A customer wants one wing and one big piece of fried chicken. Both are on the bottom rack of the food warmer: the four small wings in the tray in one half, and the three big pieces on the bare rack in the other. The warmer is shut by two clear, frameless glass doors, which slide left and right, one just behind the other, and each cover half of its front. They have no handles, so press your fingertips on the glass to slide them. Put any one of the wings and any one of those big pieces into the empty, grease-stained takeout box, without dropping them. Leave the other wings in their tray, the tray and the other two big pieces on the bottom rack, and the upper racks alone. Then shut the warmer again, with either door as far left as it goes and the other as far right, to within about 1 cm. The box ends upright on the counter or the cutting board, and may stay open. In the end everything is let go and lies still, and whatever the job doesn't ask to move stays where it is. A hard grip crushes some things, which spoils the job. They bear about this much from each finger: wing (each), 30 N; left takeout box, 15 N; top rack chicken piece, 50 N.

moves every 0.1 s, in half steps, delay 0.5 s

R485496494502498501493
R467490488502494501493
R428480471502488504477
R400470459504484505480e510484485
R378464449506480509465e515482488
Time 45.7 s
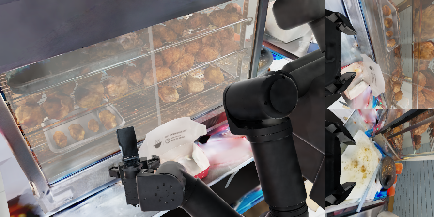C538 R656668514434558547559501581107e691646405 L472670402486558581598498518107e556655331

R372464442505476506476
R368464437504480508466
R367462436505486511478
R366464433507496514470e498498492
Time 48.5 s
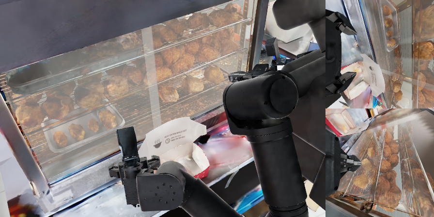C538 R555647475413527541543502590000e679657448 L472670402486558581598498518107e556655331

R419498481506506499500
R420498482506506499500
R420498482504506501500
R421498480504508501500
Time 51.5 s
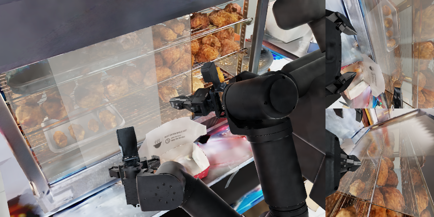C538 R504647444412527539541501591000e624660452 L472670402486558581598498518107e556655331

R598508552498516496534
R594512554496516495524
R586516556495516494535
R579516554495514494524
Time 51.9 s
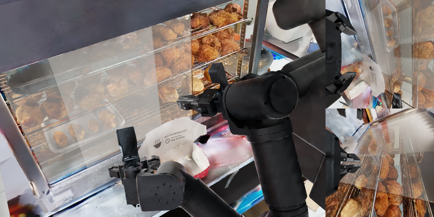C538 R513647446415527546548500588012e630662452 L472670402486558581598498518107e556655331

R557518563497518493530
R538520572497524493519e525508474
R503518574496528495512e481512460
R476518568493530496500
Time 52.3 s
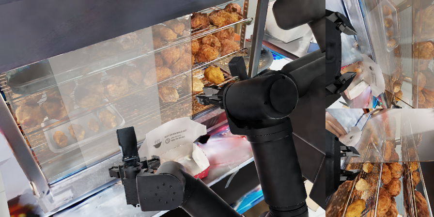C538 R532648456422531554557501582052e643663454 L472670402486558581598498518107e556655331

R471510550495522497500
R478504533498514499500
R490502518500506500500
R497500505
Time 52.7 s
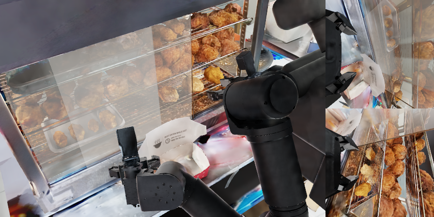C538 R540652470432535565569499572081e648664452 L472670402486558581598498518107e556655331

hold
hold
R492504516
R484508530501500503500
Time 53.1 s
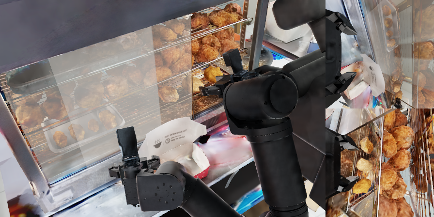C538 R535653477441537571577500564082e642665449 L472670402486558581598498518107e556655331

R476516549503502502505
R472522559506502502505
R473524554504502501505
R477522545
R477522538e494488534
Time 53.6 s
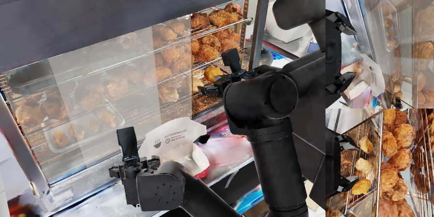C538 R533654480440537571577501564082e641664450 L472670402486558581598498518107e556655331

R476520535e494486537
R481516531
R485512522
R492506512502500501490
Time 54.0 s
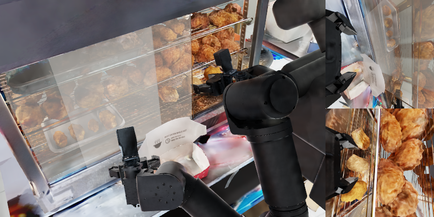C538 R528659489440535572577500564088e640663455 L472670402486558581598498518107e556655331

R498502503502500501490e503492521
R500500500500498500481e505490525
R499500504501500498481
R501498503500500500481
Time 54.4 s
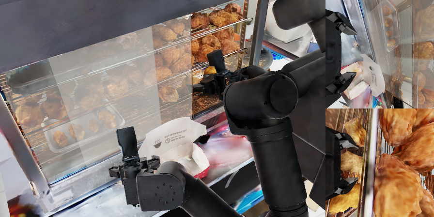C538 R524662495440535572577500564088e639661460 L472670402486558581598498518107e556655331

R500500500500500500481
R502482497500500500481e498490521
R504462493500500500490e493488524
R511442483502500501490
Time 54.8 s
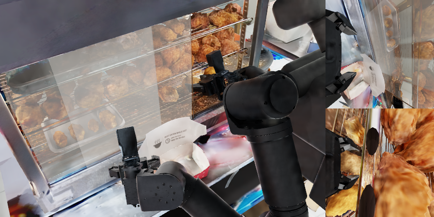C538 R524662496440534572577500564070e639660463 L472670402486558581598498518107e556655331

R518438474502500501490
R534454443
R549472420
R546494422
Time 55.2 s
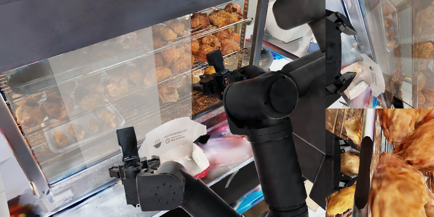C538 R525660495440535572577500564067e638659464 L472670402486558581598498518107e556655331

R534498443e522522450
R519500472e511516462
R506502485
hold
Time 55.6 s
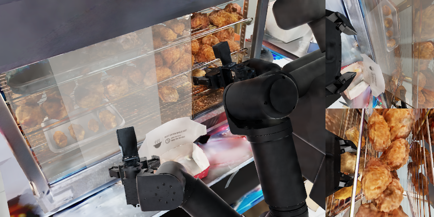C538 R531650485441534573578500563067e639660462 L472670402486558581598498518107e556655331

hold
hold
hold
hold
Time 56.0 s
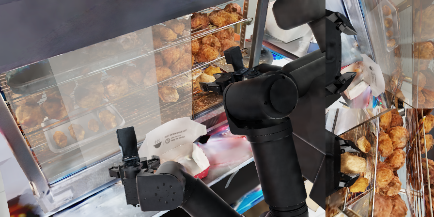C538 R536651478440535572577499564067e642663456 L472670402486558581598498518107e556655331

hold
R505498486498494499490
R512496472497486498490
R530496438495470494490
R543494411492458490490e540508476
R535500395490454486490e521512466
R521508391487454484490
R480526397489456480490
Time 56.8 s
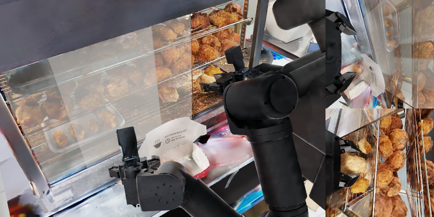C538 R536650474437536569574500567067e644663455 L472670402486558581598498518107e556655331

R446542405492460480490
R425554403492462476490
R422556401494462474490
R425562415496466478490e414472524
